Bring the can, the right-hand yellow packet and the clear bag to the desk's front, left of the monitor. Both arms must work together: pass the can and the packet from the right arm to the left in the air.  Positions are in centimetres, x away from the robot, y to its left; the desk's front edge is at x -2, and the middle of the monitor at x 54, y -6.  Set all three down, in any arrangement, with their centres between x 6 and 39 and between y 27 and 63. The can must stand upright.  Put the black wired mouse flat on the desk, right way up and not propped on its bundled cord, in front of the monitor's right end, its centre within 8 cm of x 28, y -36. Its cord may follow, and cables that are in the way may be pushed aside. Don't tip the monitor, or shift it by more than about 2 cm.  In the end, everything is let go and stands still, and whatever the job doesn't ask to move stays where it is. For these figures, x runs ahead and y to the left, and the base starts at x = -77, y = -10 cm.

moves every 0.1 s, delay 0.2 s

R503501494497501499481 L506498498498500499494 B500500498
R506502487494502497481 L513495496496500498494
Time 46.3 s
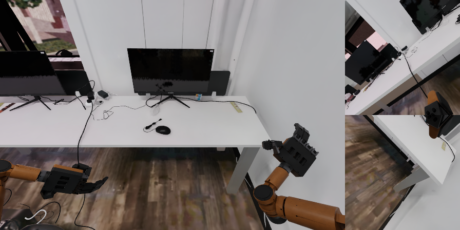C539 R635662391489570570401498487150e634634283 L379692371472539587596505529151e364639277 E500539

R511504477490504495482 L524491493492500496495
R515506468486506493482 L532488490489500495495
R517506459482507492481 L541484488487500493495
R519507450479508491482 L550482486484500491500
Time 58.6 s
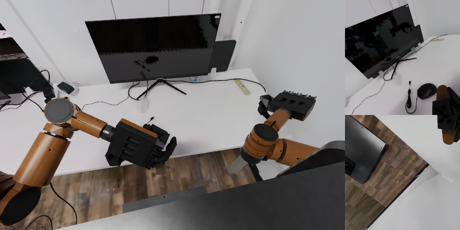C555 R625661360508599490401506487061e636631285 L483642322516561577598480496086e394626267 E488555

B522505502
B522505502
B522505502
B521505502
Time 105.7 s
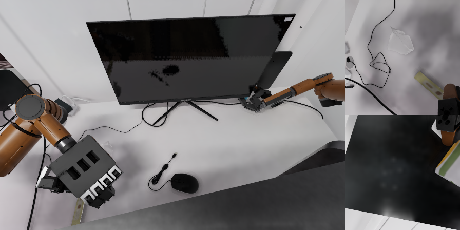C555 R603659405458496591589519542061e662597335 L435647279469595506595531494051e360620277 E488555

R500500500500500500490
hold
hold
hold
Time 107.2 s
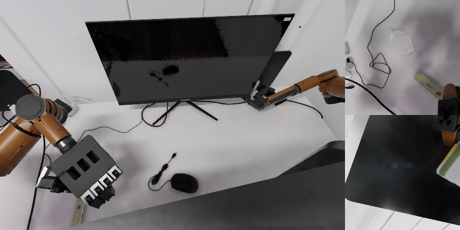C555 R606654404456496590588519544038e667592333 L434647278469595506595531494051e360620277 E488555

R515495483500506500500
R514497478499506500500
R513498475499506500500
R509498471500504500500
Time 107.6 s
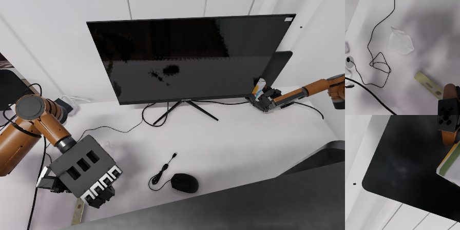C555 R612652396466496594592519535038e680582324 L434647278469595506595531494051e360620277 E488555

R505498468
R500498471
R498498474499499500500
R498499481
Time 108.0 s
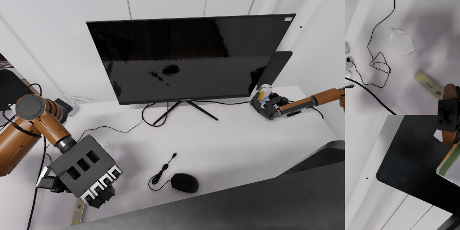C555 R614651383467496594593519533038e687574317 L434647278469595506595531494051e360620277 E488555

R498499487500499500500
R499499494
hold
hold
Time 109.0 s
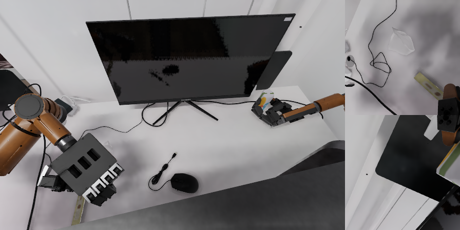C555 R610650375461494592589522539038e687573316 L437645282469595502595531502054e360620278 E488555

R467492469502485508500 L524480533498477499506
R462490464503483510500 L528477538498473499500
R460490462503481511500 L529476541497472499500
R458490460502481510500 L531475543496472497500
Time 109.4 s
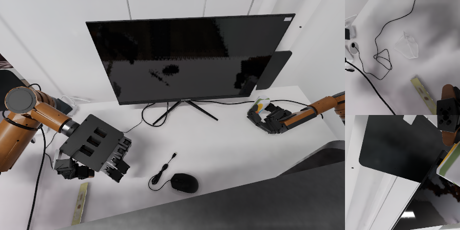C555 R597646363444486582576530558038e684578318 L446637295470595489589532532063e363620279 E488555

R457489463502483509500 L531475544495473495508
R456490464502485509500 L530475543494473493508
R453493471501491506500 L530476542494474492505
R449494476500496503500 L531476543494474491500
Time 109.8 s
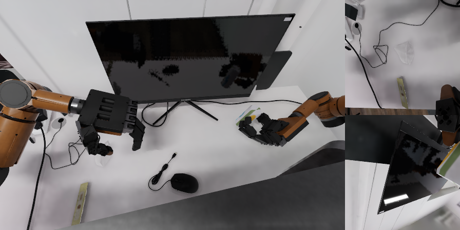C555 R578642346427475564553537576038e678587322 L460626314486594470570531564071e369620280 E488555

R447496481498502500500 L526479536494479491500
R445498486497507497500 L521483529495483493500
R443498488497510496500 L515489521497487495500
R442498489497511495500 L510492513498492497500
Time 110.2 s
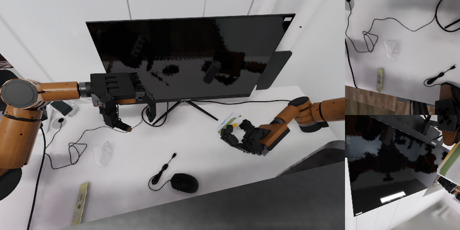C555 R552642337430478568558538572038e673596322 L472617331511591460547530583074e378621278 E488555

R442498489497511495500 L505496506499496499500
R442497489497511495500 L501499502
R440498489497511495500 Le507501496
R441497488497511495500 Le508501496
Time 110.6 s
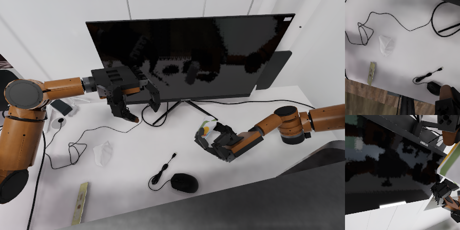C555 R529643334441488580572535559038e665604322 L474615333515591460543530585074e382621277 E488555

R440497488497511495500
R441497487497510495500
R442498488497510495500
R441497488498510495500
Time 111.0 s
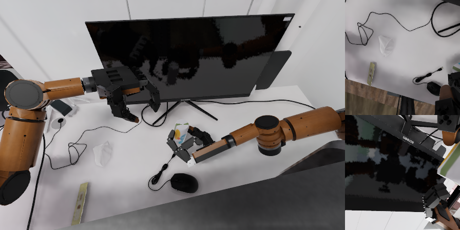C555 R504643331456498590585531542038e643612329 L474616333515590460543530585074e383622276 E488555

R448497489498509496500
R456496489499506497500e441502499
R469498493498504497500
R480498494498503498500
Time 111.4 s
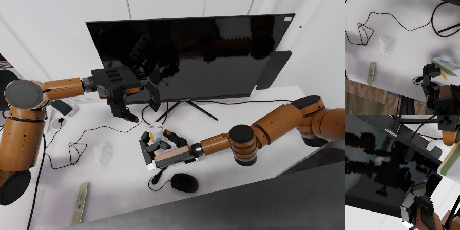C555 R482643327469503595592525529038e616614336 L474616333515590460543530585074e384622276 E488555

R491499498e489503494
R497499498e499504494
hold
hold
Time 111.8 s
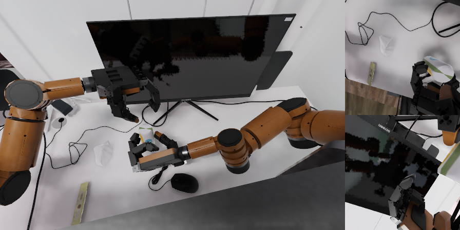C555 R477643326472505596594524526038e607615334 L474616333515590460543530585074e384622276 E488555

hold
L500504498499500499500
L500507496
L501511495
L501514494500500499500
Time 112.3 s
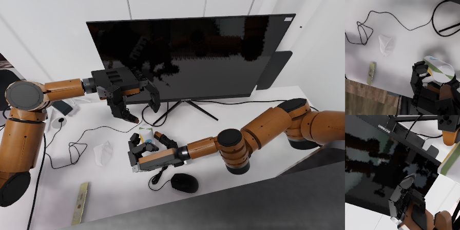C555 R477643325472505596593524526038e607615334 L474617333516590459543531585074e383623274 E488555

L501518492
L502520491499500499500
L503518492
L503516493
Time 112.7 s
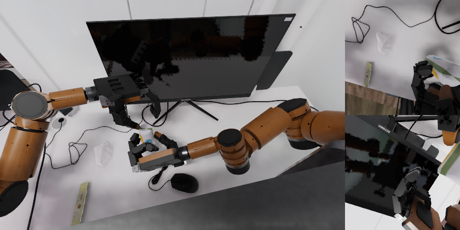C555 R477643325472505596593524526038e607615334 L474624330517590460544530585074e382626269 E488555

L502515493
L502514493
L502512494e492503492
L502510496e491502495
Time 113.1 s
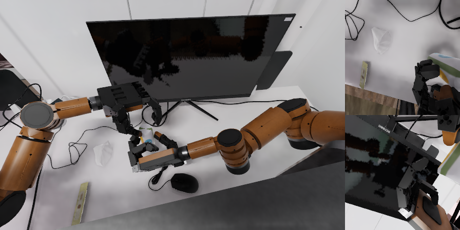C555 R477643325472505596593524526038e607615334 L475631327517590459544530585074e381628264 E488555

L501507497
L501504497
L500502499500500499462
L500501500500500499462
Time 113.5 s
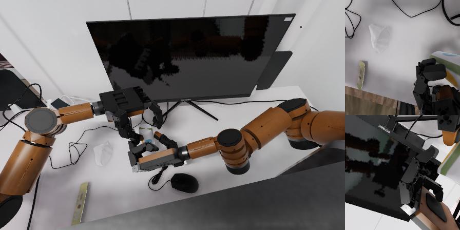C555 R477643325472505596593524526038e607615334 L476634326517590459544530585074e380628262 E488555

L500501500500499500493
hold
hold
hold
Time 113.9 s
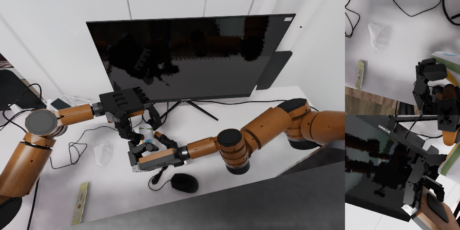C555 R477643326472505596594524526038e607615334 L476634326518590460543530585039e380629261 E488555

hold
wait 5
R500500500500500500540
R500500500500500500540
R500501500500500500512
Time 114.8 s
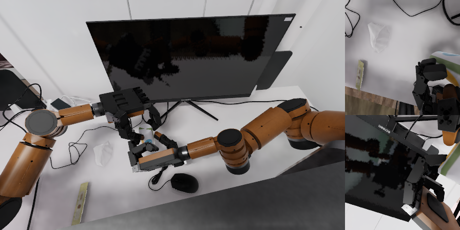C555 R477643325472505596593524526064e607615334 L476634326518590459543530585038e380629261 E488555

hold
hold
hold
R501500498
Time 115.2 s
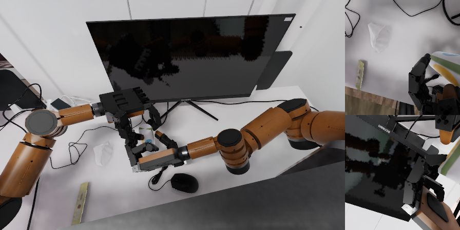C555 R477643325472505596593524526076e607615333 L476634326518590459543530585038e380629261 E488555

R502500495
R503499489
R504499484
R506499475
R508499469 Le494499504
